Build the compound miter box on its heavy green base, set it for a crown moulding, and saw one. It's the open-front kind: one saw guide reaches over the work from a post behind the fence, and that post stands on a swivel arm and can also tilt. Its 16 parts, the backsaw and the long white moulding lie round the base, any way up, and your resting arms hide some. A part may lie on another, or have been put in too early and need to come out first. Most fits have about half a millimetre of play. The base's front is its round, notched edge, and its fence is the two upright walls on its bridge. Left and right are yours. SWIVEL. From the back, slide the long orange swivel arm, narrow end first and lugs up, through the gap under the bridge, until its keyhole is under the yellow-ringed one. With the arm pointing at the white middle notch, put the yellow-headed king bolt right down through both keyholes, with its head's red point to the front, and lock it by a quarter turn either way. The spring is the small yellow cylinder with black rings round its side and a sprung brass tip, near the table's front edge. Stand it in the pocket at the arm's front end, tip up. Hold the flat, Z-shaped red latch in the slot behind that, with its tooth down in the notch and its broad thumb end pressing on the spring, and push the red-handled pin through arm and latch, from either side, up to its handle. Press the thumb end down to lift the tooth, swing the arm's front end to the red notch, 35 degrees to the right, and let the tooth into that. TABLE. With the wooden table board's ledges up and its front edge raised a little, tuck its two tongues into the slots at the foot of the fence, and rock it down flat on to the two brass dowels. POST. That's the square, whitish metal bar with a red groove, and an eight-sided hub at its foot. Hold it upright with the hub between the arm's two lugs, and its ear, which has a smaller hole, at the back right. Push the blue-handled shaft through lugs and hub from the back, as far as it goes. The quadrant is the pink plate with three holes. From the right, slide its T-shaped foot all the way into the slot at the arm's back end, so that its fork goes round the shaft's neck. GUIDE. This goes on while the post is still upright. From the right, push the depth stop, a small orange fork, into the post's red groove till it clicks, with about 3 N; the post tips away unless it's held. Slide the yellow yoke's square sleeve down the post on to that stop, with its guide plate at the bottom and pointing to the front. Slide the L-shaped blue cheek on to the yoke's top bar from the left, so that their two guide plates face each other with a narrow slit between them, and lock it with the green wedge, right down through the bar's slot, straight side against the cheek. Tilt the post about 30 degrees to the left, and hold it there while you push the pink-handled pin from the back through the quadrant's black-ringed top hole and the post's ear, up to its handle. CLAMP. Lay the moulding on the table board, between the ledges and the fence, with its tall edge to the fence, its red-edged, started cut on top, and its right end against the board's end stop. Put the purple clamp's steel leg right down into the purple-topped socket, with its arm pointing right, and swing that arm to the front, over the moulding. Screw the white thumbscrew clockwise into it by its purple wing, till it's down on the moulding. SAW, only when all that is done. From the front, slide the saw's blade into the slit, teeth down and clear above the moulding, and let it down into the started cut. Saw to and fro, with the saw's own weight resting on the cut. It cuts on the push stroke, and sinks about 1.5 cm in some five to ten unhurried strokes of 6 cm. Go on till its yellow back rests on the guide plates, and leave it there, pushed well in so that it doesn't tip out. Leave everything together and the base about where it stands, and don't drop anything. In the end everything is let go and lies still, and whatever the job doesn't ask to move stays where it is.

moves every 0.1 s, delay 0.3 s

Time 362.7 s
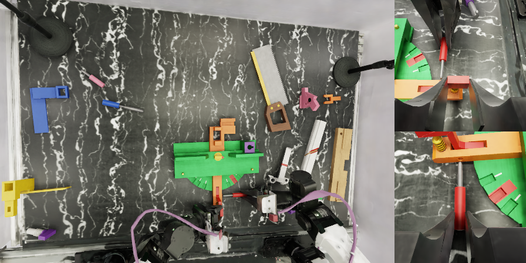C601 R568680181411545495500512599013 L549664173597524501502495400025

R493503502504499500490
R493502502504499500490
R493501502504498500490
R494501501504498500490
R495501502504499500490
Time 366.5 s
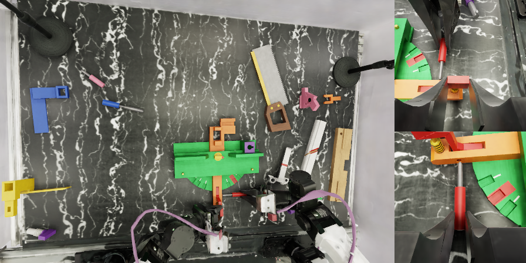C601 R567680181411545495501512599013 L549664173597524501502495400025

R501495502505499496490
R500495502505498497490
R499495502505498498490
R496496503504498499490
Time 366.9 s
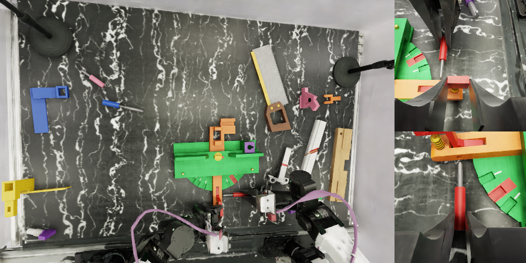C601 R569680181413549495501512599013 L549664173597524501502495400025

R495498503504498499490
R495497503504498500490
R495497503504498500490
R495497503504498500490
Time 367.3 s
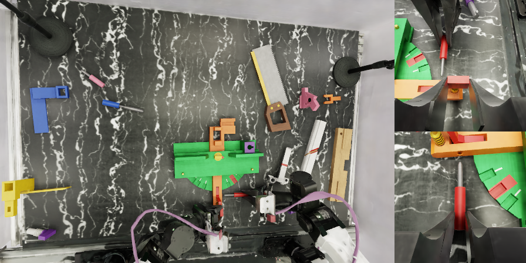C601 R569680181414550495501511599013 L549664173597524501502495400025

R495497503504498500490
R495497503504498500490
R495497503504498500490
R495497503504498500490
R495497503504498500490
R495497503504498500490
R495497503504498500490
R495497503504498500490
R495497503504498500490
R495497503504498500490
R495497503504498500490
R495497503504498500490
R495497503504498500490
R495497503504498500490
R496495503504498500490
R497492503504498500490
R498490503504498500490
R499487503504498500490
R498488503504498501490
R496488503504498502490
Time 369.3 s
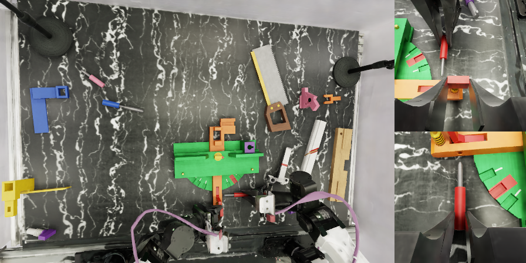C601 R569680181414551495501512599013 L549664173597524501502495400025

R494488504505498504490
R493487504505498504490
R493488504505498504490
R492488504505498505490
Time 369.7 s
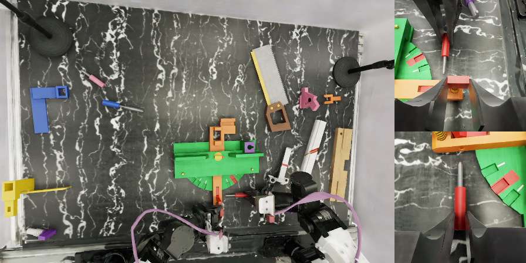C601 R570680180416554495501512599012 L549664173597524501502495400025

R493488505505498505490
R492488506504498505490
R492489505504498506490
R492489505504498506490
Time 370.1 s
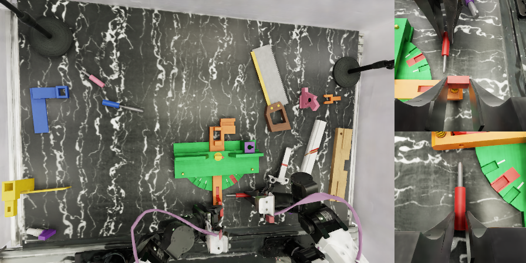C601 R571680180417556495502512599012 L549664173597524501502495400025

R493490505503498505490
R493491503502498505490
R494493503502498504490
R495495503502499503490
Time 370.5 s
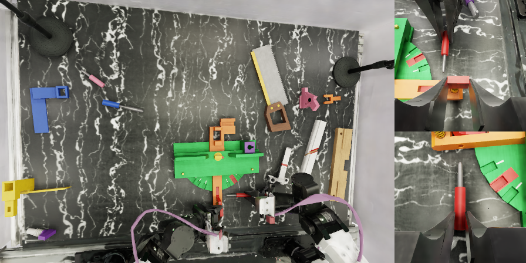C601 R571679181417555496502511599013 L549664173597524501502495400025

R496496503502499502490
R498498503
R499499502
hold
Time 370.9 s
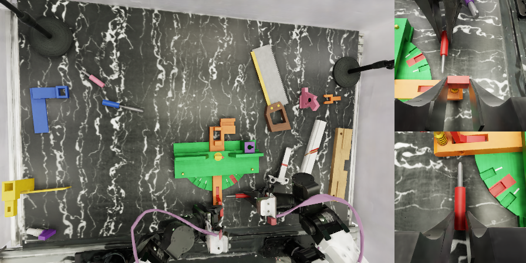C601 R570678181415552495500509600013 L549664173597524501502495400025

hold
hold
hold
R500502500
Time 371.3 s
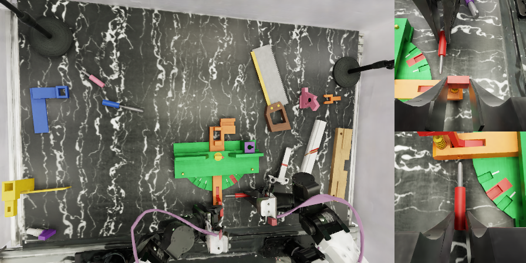C601 R569677182415552496500508600013 L549664173597524501502495400025

R498503500
R497504500
R497505500
R497506499499501500490
R498508498
R499509497497501499490
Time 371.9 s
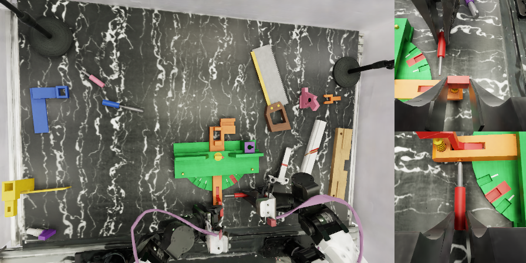C601 R568677182414551496499506600013 L549664173597524501502495400025

R501510495496501498490
R503511494495501498490
R503510494495502498490
R503510494495502498490
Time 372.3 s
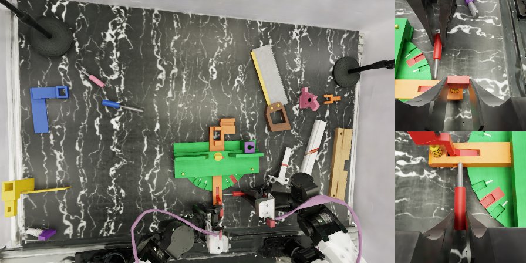C601 R567676183414550497498503600013 L549664173597524501502495400025

R503509494495502498490
R504509493496501498490
R504508494496501498490
R503505496
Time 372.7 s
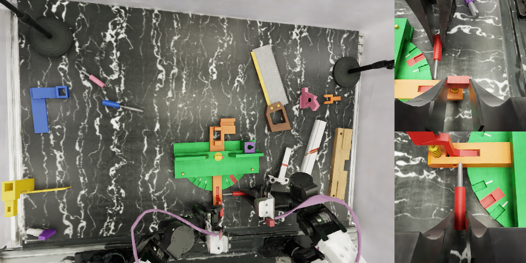C601 R567677183414550497499504600013 L549664173597524501502495400025

R502503498
R502501499
R502501499
hold
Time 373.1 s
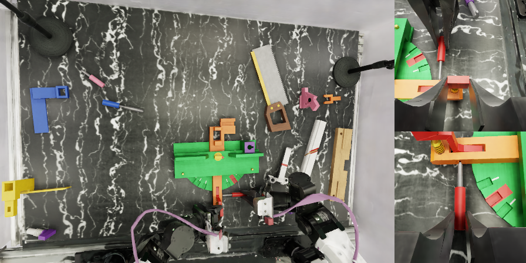C601 R567678182414551495499508600013 L549664173597524501502495400025

hold
R500500500
R499500500
R497501500
R496501500
R495500500501500501490
R494500502
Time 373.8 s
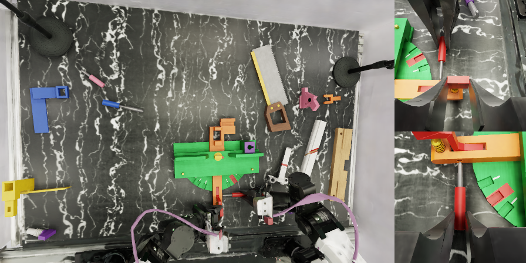C601 R567679182414551495500509600013 L549664173597524501502495400025

R494500503
R493499504503500501490
R493498504503499501490
R494497504503499502490
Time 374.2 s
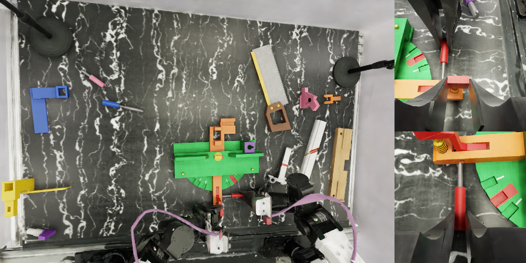C601 R567679181414552495500510599013 L549664173597524501502495400025

R494497504504499502490
R494496504504498503490
R494496504504498503490
R494496504504498502490
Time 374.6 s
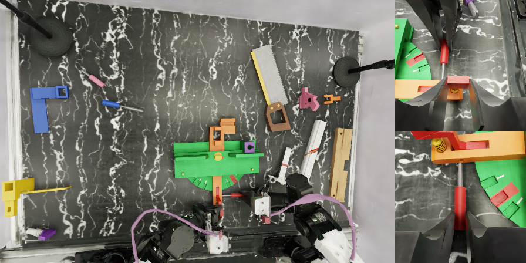C601 R567680181415553496501511599013 L549664173597524501502495400025

R494496504504498502490
R494496504504498502490
R494496504504498502490
R494496504503498502490
R494496504503498502490
R494496504504498502490
R494496504504498502490
R497495504503499502490
R499495504503499502490
R501494504503499502490
R504493504503499502490
R506493504502499502490
R508492503
R507492502
R506492501
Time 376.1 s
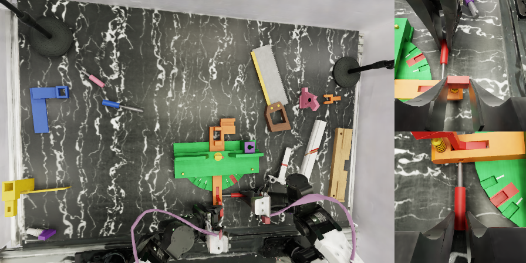C601 R567680181415553496500509600013 L549664173597524501502495400025

R504492502
R503492502
R503491503
R503491503
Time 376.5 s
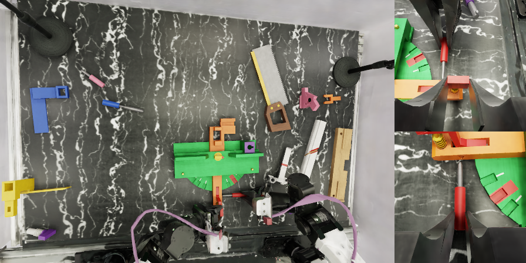C601 R568680181415552495500508600013 L549664173597524501502495400025

R502492503
R500493501
R499496500
hold
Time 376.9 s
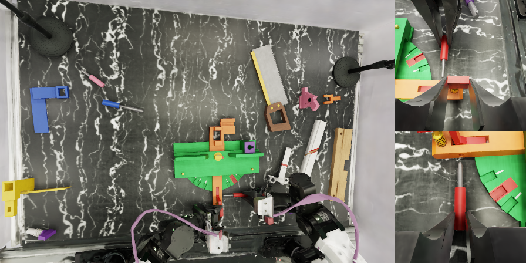C601 R569679181415552496500509600013 L549664173597524501502495400025

hold
hold
hold
hold
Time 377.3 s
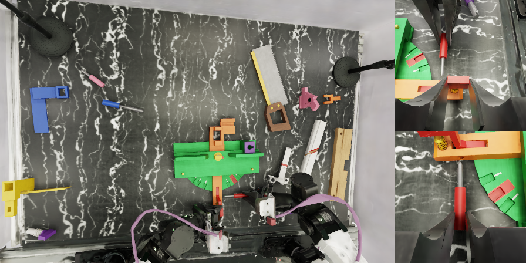C601 R568678181414551495500509600013 L549664173597524501502495400025

R499501501
R498501501
R497502502501500500490
R496502502
R496502502502500500490
R496503502
R497504501
R497504500
R498504498
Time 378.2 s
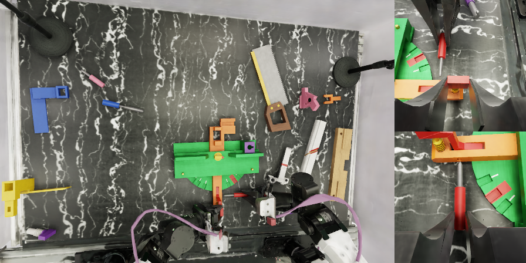C601 R568677182414551496500507600013 L549664173597524501502496400025

R498505498
R498505497
R498505497
R499505497
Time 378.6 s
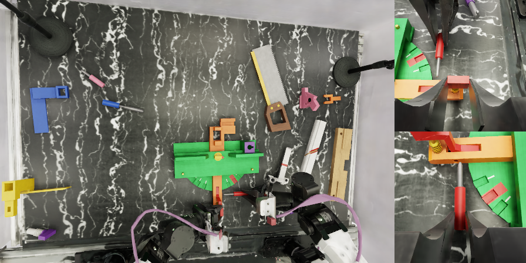C601 R568677183414550497500506600013 L549664173597524501502496400025

R500505497
R502506497
R502506497
R503505497
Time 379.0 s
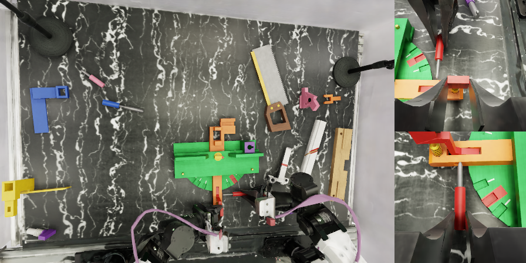C601 R567677183413550497499506600013 L549664173597524501502496400025

R502504498
R502502499
hold
hold
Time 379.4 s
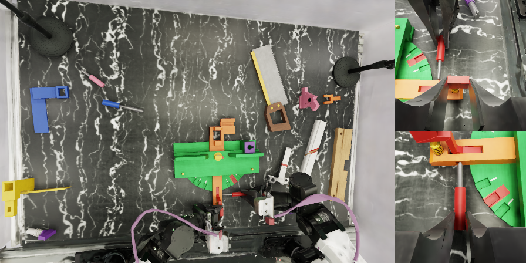C601 R567678182414550496500507600013 L549664173597524501502496400025

hold
hold
hold
R500500499
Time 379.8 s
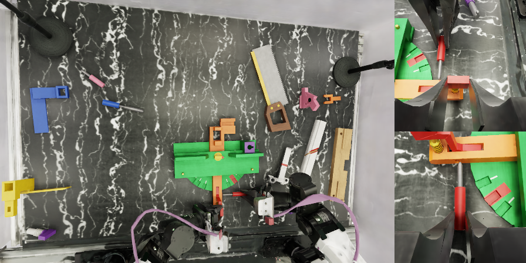C601 R567678182414551497500507600013 L549664173597524501502496400025

R499501498
R499501498
hold
R499498501
R499498502
R499498502
R499498502
R499498502
R499498502
R499499501
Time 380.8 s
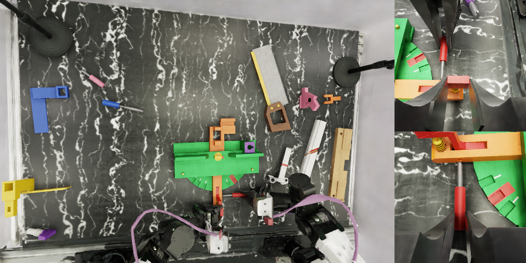C601 R567679181414551496500508600013 L549664173597524501502496400025

hold
hold
hold
hold
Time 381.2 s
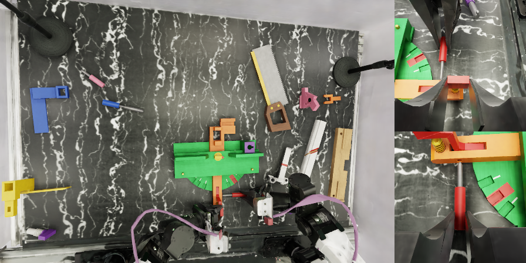C601 R567679182414551496500507600013 L549664173597524501502496400025

R499499500
hold
R497499500
R497499500
R498500500
hold
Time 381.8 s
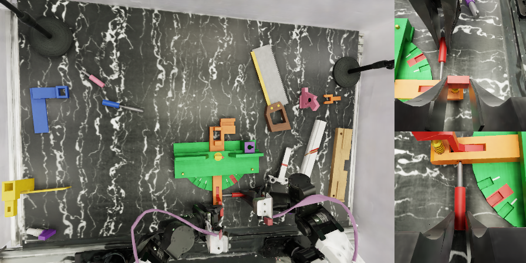C601 R567679182414551496500507600013 L549664173597524501502496400025

hold
hold
R498500501
R496500501
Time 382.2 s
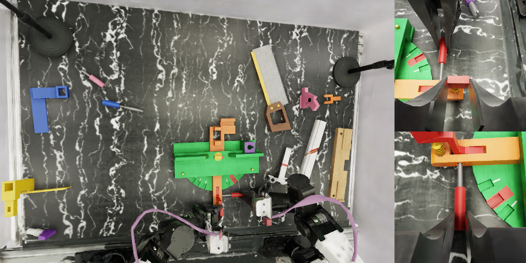C601 R566678182414551496500507600013 L549664173597524501502496400025

R495501501501500501490
R495501501
R494500501
R494500501500500502490
R494500502
R494501502500501503490
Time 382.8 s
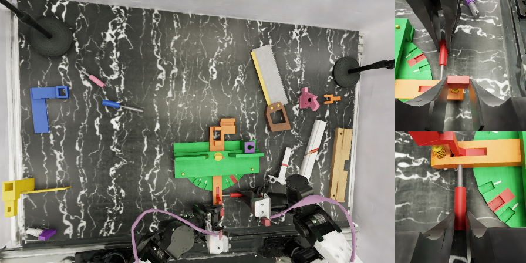C601 R565679181414551496500507600013 L549664173597524501502496400025

R493500502
R492501502
R494500502
R496500502
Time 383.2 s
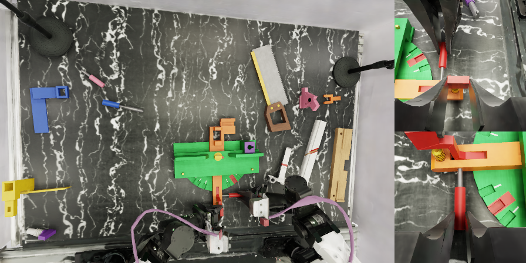C601 R564679181414550497501507600013 L549664173597524501502496400025

R497500503
R497500502
R497500503
R498500502
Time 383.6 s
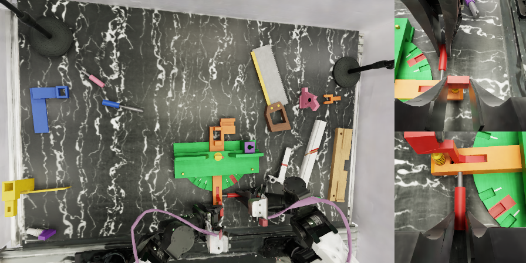C601 R563679181413550498501507600013 L549664173597524501502496400025

R498500502
R498500502
R499499502
R500499502
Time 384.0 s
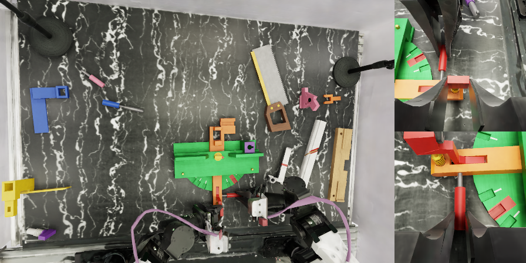C601 R562679181413549497501507600013 L549664173597524501502496400025

R500499502
hold
hold
hold
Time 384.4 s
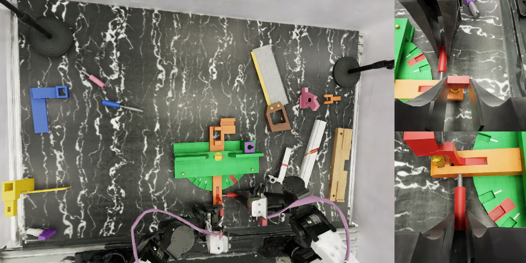C601 R562679181413549497501507600013 L549664173597524501502496400025

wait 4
R499499501
R497499501
R495500501
R494500501501500501490
R493500501
R494500501
R494500501
R494500501
R493500501501500502490
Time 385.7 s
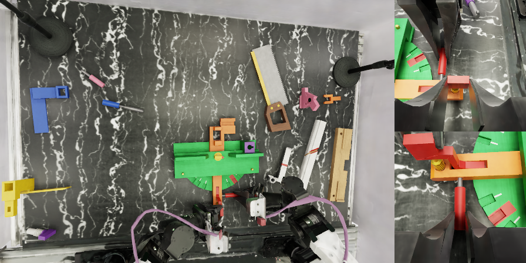C601 R561679181413548497500508600013 L549664173597524501502496400025

R493500501
R493500501
R493500501
R495500501
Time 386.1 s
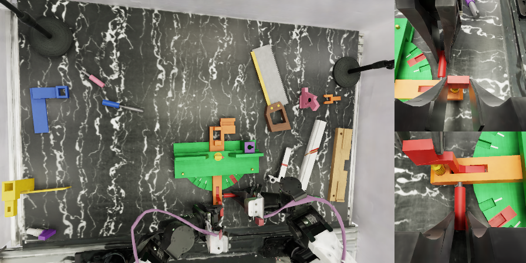C601 R559679181412548496500508600013 L549664173597524501502496400025

R496500501
R498500501
R498500501
R498500501
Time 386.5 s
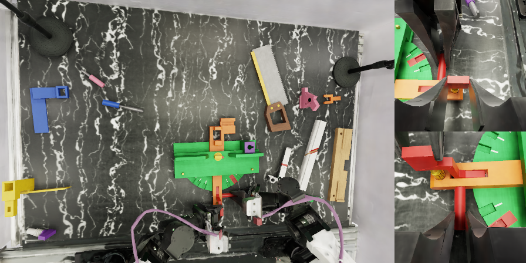C601 R558679181412548496500508600012 L549664173597524501502496400025

R498500501
R498500501
R498500501
R498500501
R498500501
